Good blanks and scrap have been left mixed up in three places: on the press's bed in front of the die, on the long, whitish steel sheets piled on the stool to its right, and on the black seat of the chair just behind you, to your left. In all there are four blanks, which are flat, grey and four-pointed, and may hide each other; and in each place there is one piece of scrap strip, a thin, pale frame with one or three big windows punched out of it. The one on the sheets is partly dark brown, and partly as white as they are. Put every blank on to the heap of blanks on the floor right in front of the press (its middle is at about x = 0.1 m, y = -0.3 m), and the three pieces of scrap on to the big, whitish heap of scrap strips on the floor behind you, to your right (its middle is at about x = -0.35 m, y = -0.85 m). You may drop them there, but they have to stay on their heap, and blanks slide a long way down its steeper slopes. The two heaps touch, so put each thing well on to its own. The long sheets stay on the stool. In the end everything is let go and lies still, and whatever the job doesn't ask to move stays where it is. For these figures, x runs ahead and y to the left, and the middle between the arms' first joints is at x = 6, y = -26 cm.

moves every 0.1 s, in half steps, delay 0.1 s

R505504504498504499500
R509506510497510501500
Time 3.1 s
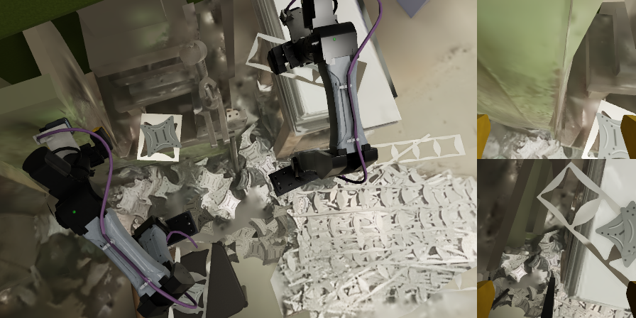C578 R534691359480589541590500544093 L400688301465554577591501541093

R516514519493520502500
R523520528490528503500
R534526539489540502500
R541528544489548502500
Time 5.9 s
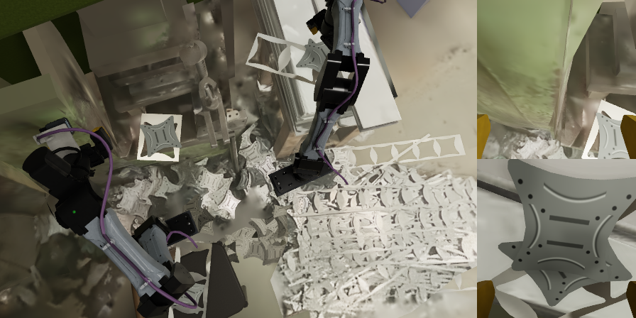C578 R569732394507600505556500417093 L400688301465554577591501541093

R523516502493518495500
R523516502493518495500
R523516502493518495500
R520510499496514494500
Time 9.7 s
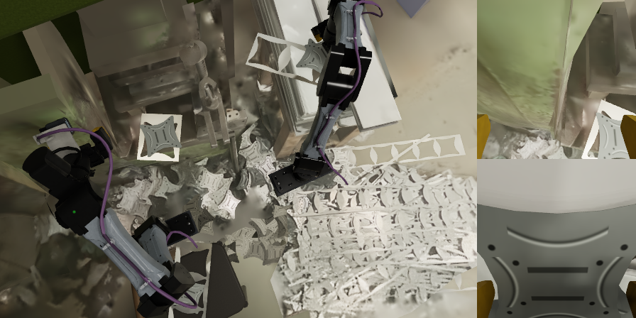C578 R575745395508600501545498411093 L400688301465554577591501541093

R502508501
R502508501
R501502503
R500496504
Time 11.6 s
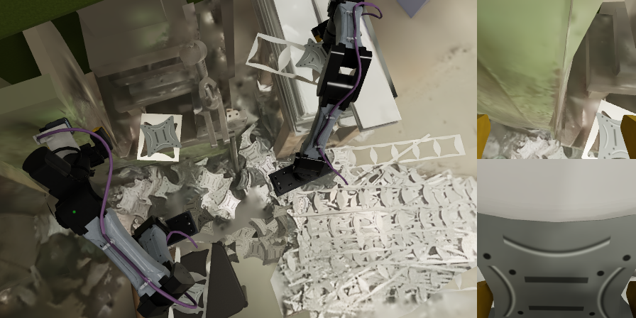C578 R575746395508600502545499411088 L400688301465554577591501541093

R499498502500500500482
R499498502500500500482
R500498500500500500482
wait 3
R498490499
R496480499
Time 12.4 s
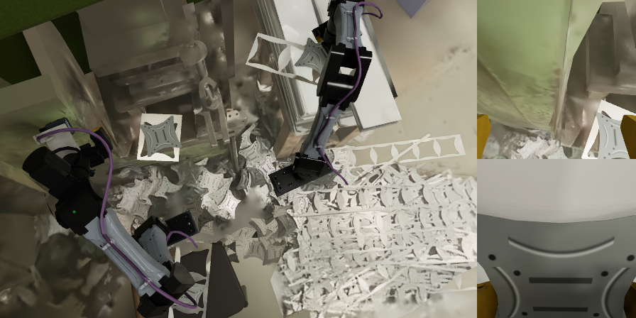C578 R575746395508600503545499411084 L400688301465554577591501541093

R495464496
R492452488
R478436474497494503490
R465424463497486503490
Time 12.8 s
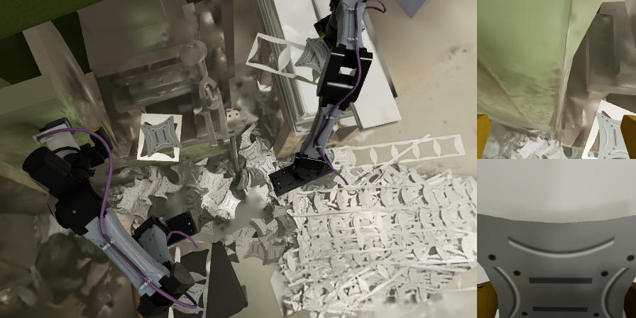C578 R575741397508599506545501411084 L400688301465554577591501541093

R435416436499474504490
R408402421502462505490
R398412415502460505490
R405438414498462506490
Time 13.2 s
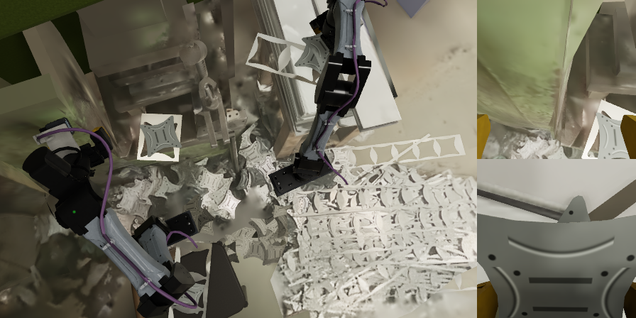C578 R567728392507599509554504416084 L400688301465554577591501541093

R420466418492466505490
R446488434490476505490
R446488434492476503490
R441484430494474504490
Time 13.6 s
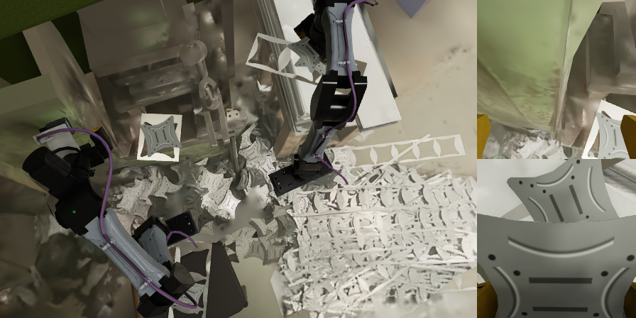C578 R556721383503599510565506425084 L400688301465554577591501541093

R430476419496470505490
R444478433497476503490
R446482430496476505490
R445488427496476505490
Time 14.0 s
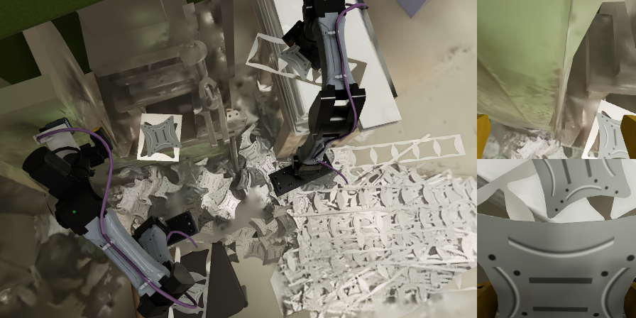C578 R547717375500599512574508433084 L400688301465554577591501541093

R436488415494472504490
R450488429496476505490
R453488428496476505490
R452492424494474504490
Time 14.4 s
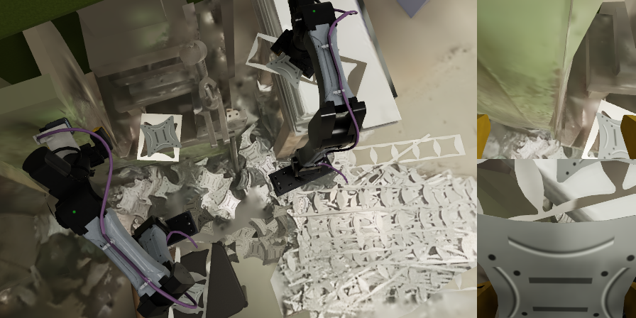C578 R538714366496599512581510442084 L400688301465554577591501541093

R442494413494470504490
R455494427495476502490
R461494425494478504490
R460496420494476504490
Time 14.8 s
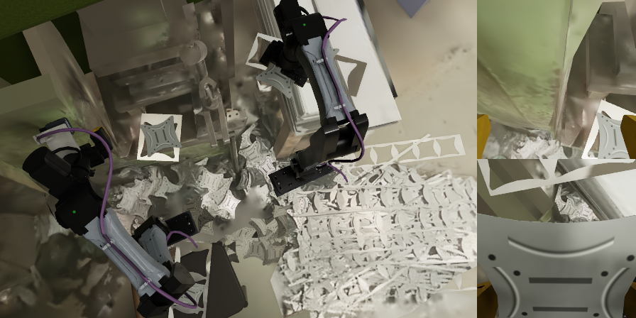C578 R530712358493599512587512452084 L400688301465554577591501541093

R450498408494472504490
R461498423494478504490
R468498423494480504490
R467500419492480503490
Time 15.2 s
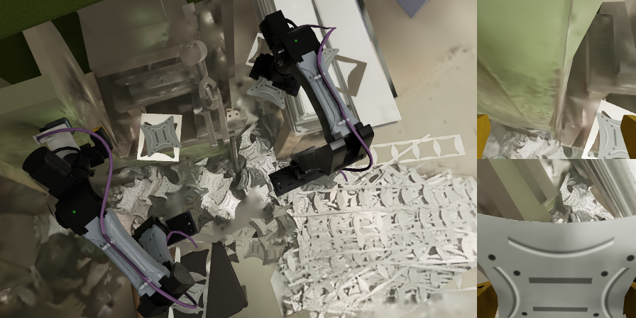C578 R522710347488599512593515466084 L400688301465554577591501541093

R459500407492474505490
R470500422492480505490
R477502422492480503490
R474504417490478503490
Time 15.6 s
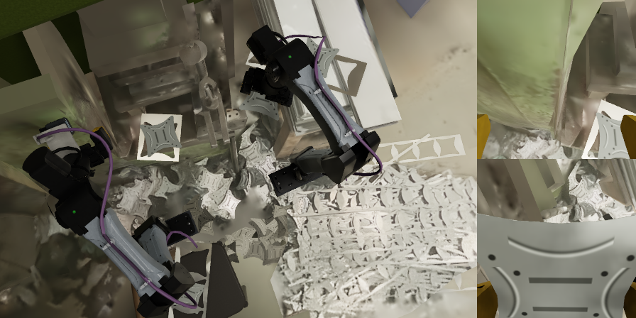C578 R516708337484598510596518478084 L400688301465554577591501541093

R467504403490472503490
R480504424492480503490
R485504423491482501490
R484506419489478500490
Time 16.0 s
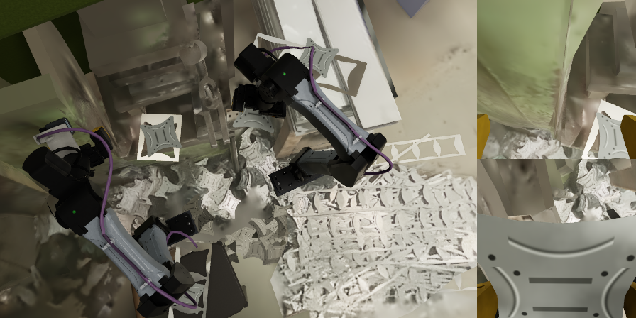C578 R510707326480598506598520493084 L400688301465554577591501541093

R479506406489472500490
R482508403489470500490
R484510402487470499490
R489512408488474498490
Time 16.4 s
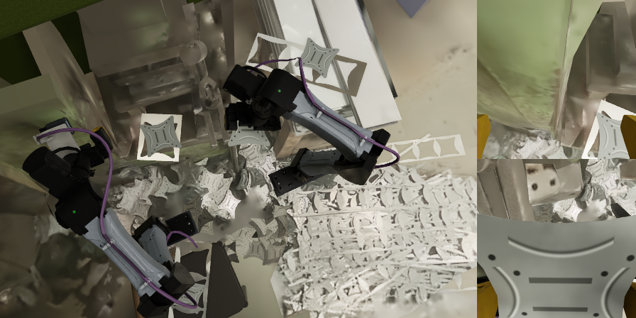C578 R504706313478597500597522510084 L400688301465554577591501541093

R491516408487472495490
R491520408486472492490
R492522415488474493490
R491532417487474490490
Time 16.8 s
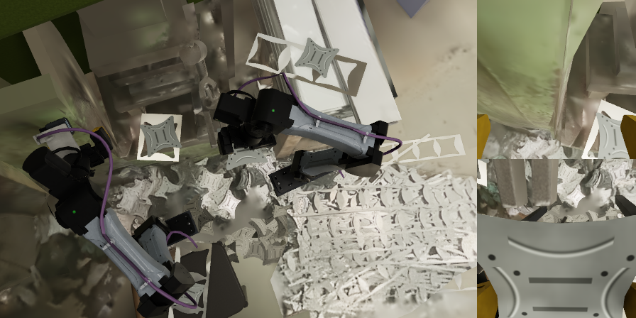C578 R501706298478597492594523527084 L400688301465554577591501541093

R487542418486472486490
R484542425489474485490
R478548425489474485490
R477554427490472487490
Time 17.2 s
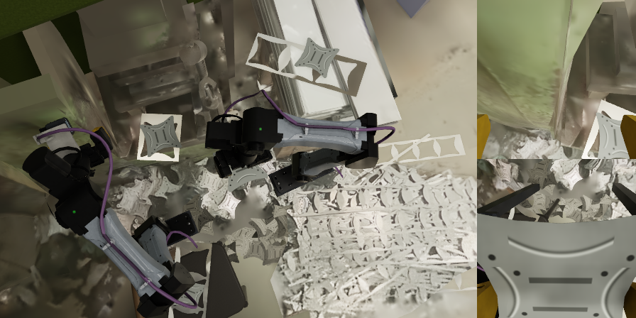C578 R500710287486598485590519539084 L400688301465554577591501541093

R479558427490474487490
R479568432491474486490
R480574436491474484490
R482580437492472482490
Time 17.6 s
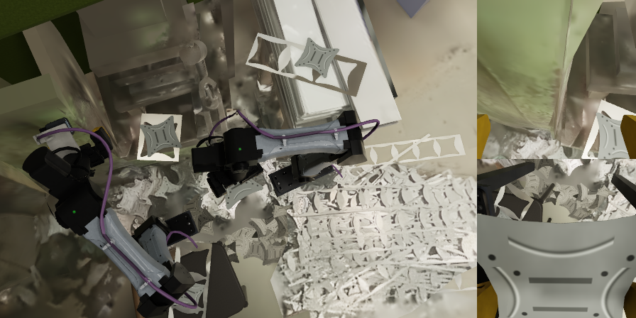C578 R496718276497598480584513553084 L400688301465554577591501541093

R488560454492480488490
R491564462491480490490
R493574467492478488490
R492592465491472484490
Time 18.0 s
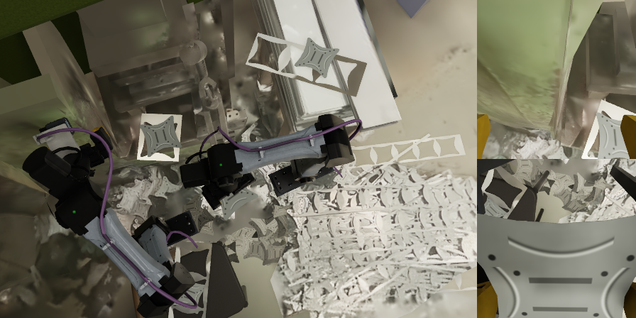C578 R493727270506597477579509560084 L400688301465554577591501541093

R497578469492476486490
R498576478492478488490
R499580485491478490490
R501596487491478486490
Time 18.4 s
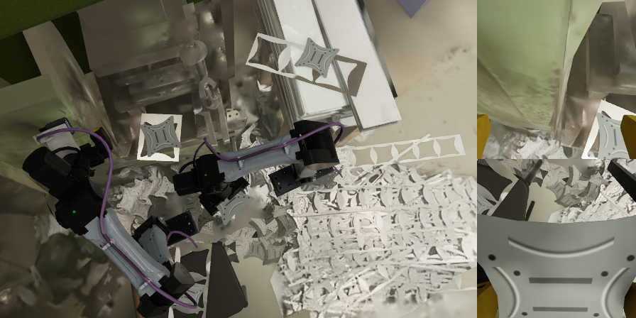C578 R491739267515596476574505567083 L400688301465554577591501541093

R506580490492482488490
R507578494491482490490
R506580500490484492490
R507596505490484487490
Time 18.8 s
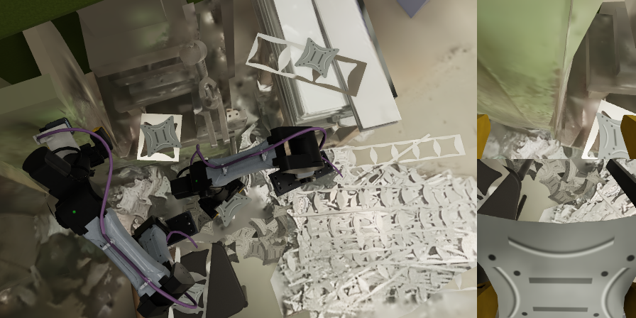C578 R490751266522595476568503573083 L400688301465554577591501541093

R511580504492486488490
R513578505490486492490
R514580503490486494490
R519594507488486491490
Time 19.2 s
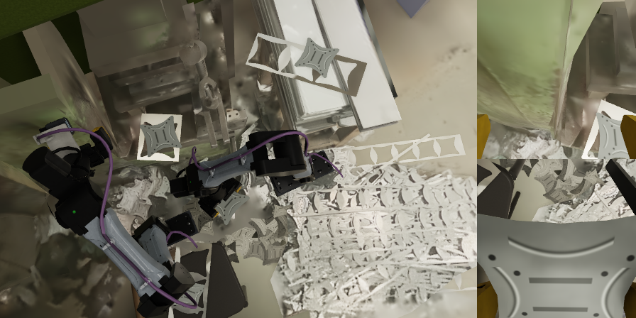C578 R489763267527593475564502577083 L400688301465554577591501541093

R519578505491490490490
R520578504490490494490
R519580501489488496490
R525596501490488494490
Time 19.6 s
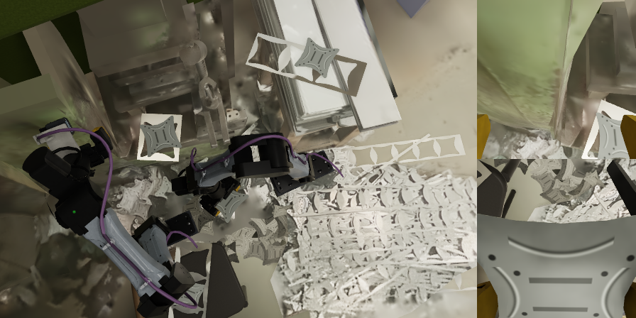C578 R489774268530592474561503579084 L400688301465554577591501541093

R528578500492490493490
R527576497493490497490
R521578495492490499490
R526594493492490499490
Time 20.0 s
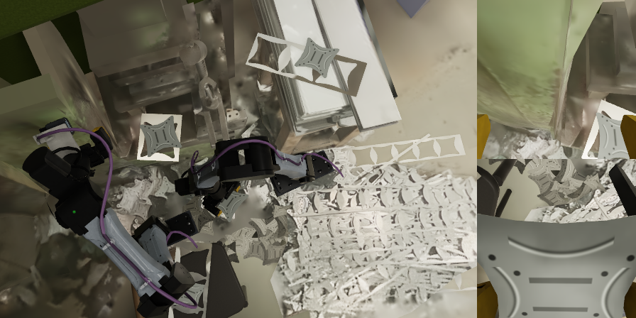C578 R490785269531591473558504581084 L400688301465554577591501541093

R530576494493490495490
R529574492494490498490
R524578488495490502490
R527592485495488502490
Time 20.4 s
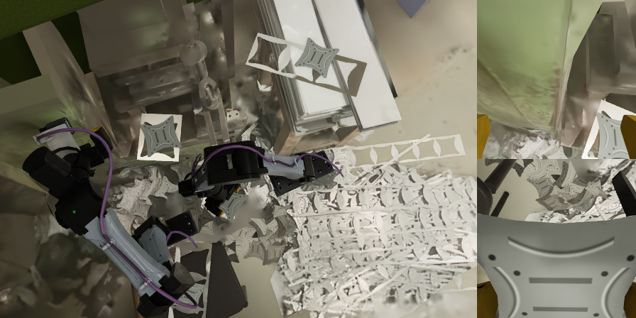C578 R490798269531591473555506583084 L400688301465554577591501541093

R531574486496490499490
R530574484497488501490
R522576483498488506490
R522592483497488507490
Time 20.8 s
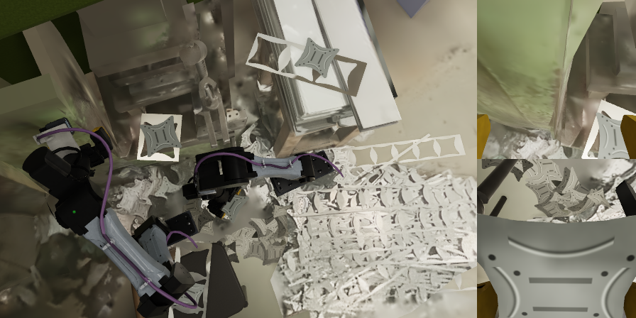C578 R491810268529592473552508585084 L400688301465554577591501541093

R520572486499490504490
R513572488497490507490
R504576489498488512490
R507592488499488513490
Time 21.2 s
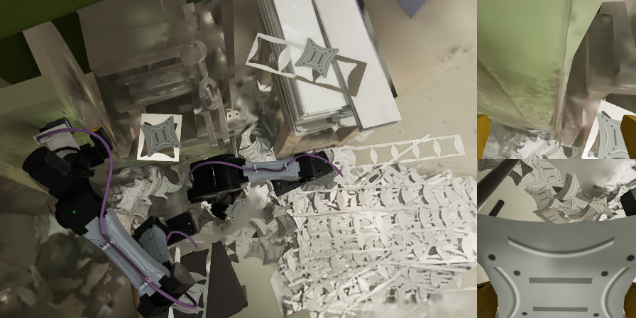C578 R493821266528592474550510586084 L400688301465554577591501541093

R516574491500488506490
R512572496501488509490
R502576501502490511490
R497590501501490515490
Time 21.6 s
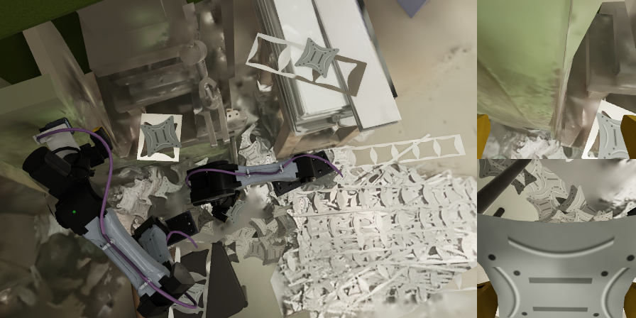C578 R492832265524593473547513587084 L400688301465554577591501541093

R509572504503490510490
R508570512503490510490
R497574518504490512490
R487586523504490517490
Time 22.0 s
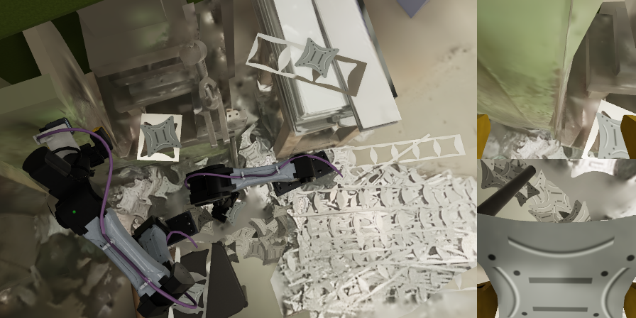C578 R488845264517595472544518588084 L400688301465554577591501541093

R502568522505492510490
R505566532507492509490
R501572537509492510490
R494584543510492513490
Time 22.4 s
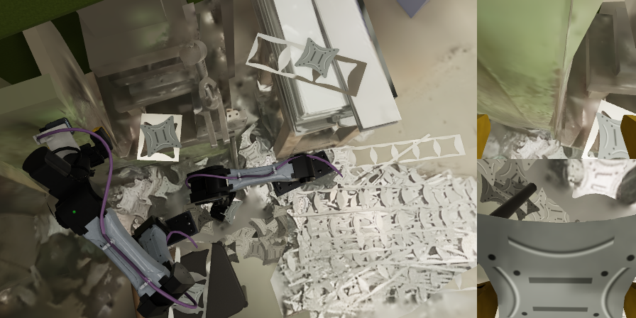C578 R485855266511596473541521589084 L400688301465554577591501541093

R507566537510494508490
R523566539517492507490
R529572541522490509490
R529586548526488510490
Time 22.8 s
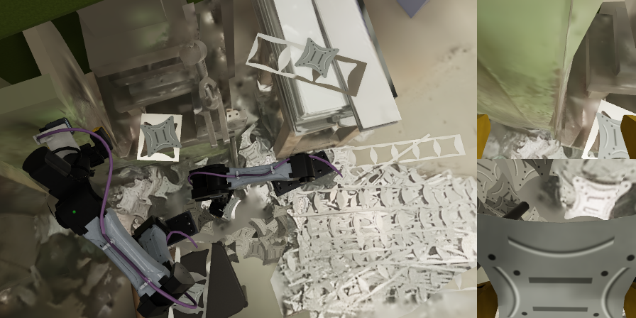C578 R482865271505597476539520590084 L400688301465554577591501541093

R532566540521490506490
R544554536526490504490
R545544533528490505490
R546544531529488507490
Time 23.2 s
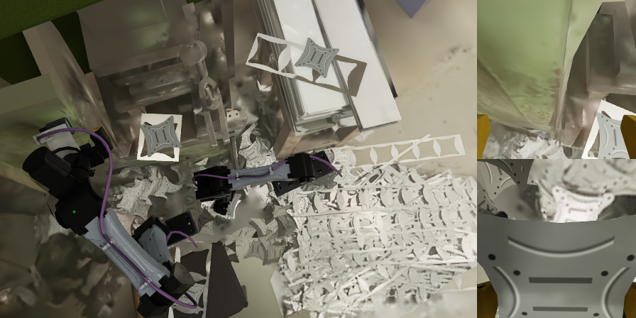C578 R485876275502599485535514593084 L400688301465554577591501541093

R549542528528488505490
R543532521525490503490
R537522521522492504490
R532516517520494504490
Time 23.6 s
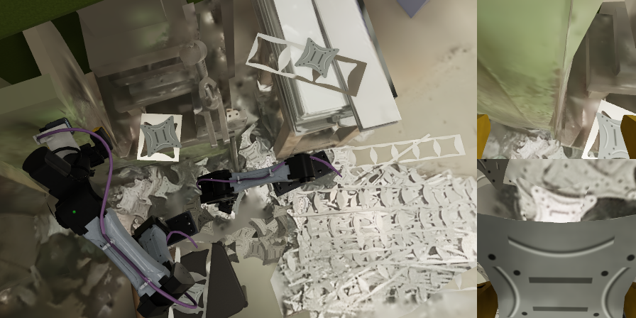C578 R489882278499600496531504595084 L400688301465554577591501541093

R534514517520494504490
R543514517519494501490
R547516518519496501490
R548514519517498500490
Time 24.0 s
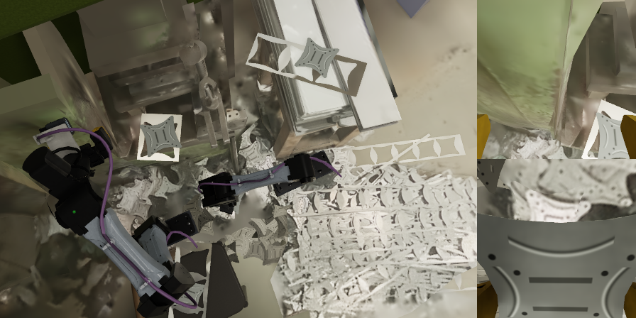C578 R490883279496600502527499596084 L400688301465554577591501541093

R546512520517498500490
R540510518513500499490
R534506517511500498490
R535506516510500497490
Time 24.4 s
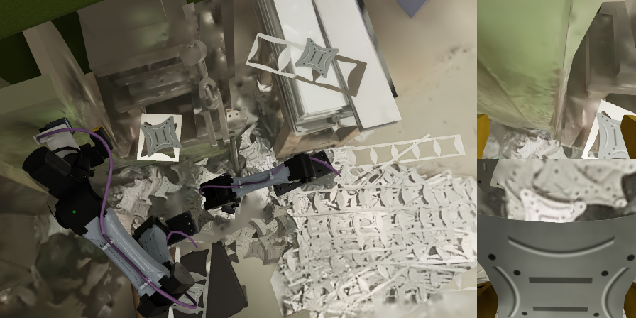C578 R491884279494600506526496596084 L400688301465554577591501541093

R535506516510500497490
R535506514510500497490
R535506514510500497490
R534504513508500497490
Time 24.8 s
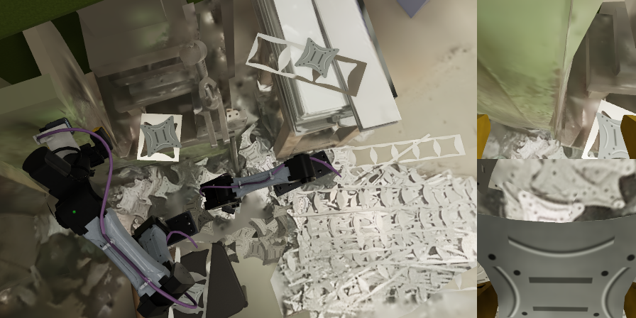C578 R491885280493600507527495596084 L400688301465554577591501541093

R526502510506500496490
R512500507
hold
R496498499
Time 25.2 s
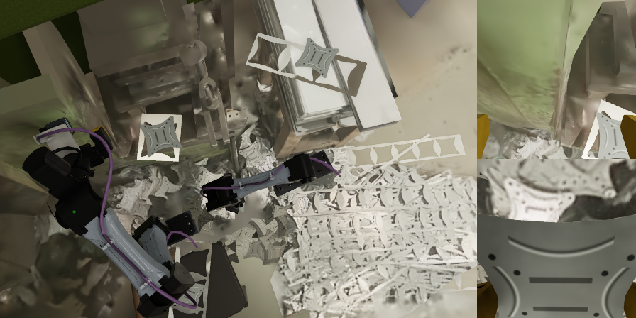C578 R496885281496599510527491596084 L400688301465554577591501541093

R496498499
hold
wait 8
R496500499498500499514
R496498499498500499510 L501500498
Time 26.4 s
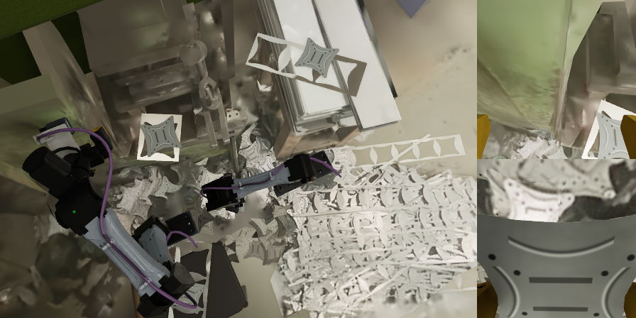C578 R495885281495599511527491596084 L400688301465554577591501541093

R493498497498500499508 L500502496
R491498496496500499500 L500502494499498497500
R476494495492498499500 L498506484498494495500
R462490494487498499500 L497510475497490492500
